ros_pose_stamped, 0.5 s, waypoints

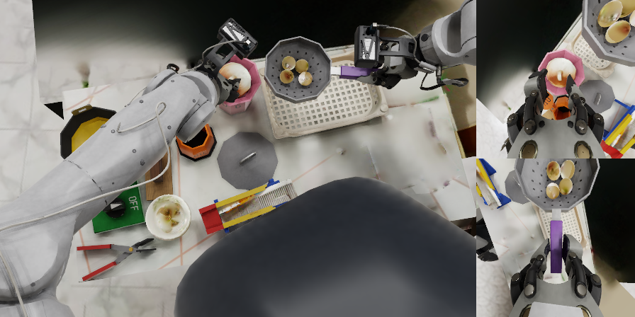R 387 -359 197, 30 50 -81, 86 -51 0, 24. L 512 -122 167, 36 -51 -78, -91 -39 -16, 34. Camera 181 19 1011, 19 -9 -98, -44 -90 0
right_pose: {position: {x: 0.3867, y: -0.3591, z: 0.1968}, orientation: {x: -0.828, y: -0.469, z: -0.265, w: 0.153}}
right_gripper: {position: 0.0239}
left_pose: {position: {x: 0.5123, y: -0.1216, z: 0.1672}, orientation: {x: 0.774, y: -0.540, z: 0.311, w: 0.113}}
left_gripper: {position: 0.0337}

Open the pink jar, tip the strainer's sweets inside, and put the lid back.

right_pose: {position: {x: 0.3867, y: -0.3594, z: 0.1965}, orientation: {x: -0.829, y: -0.468, z: -0.266, w: 0.153}}
right_gripper: {position: 0.0000}
left_pose: {position: {x: 0.5126, y: -0.1248, z: 0.1599}, orientation: {x: 0.774, y: -0.541, z: 0.311, w: 0.112}}
left_gripper: {position: 0.0318}
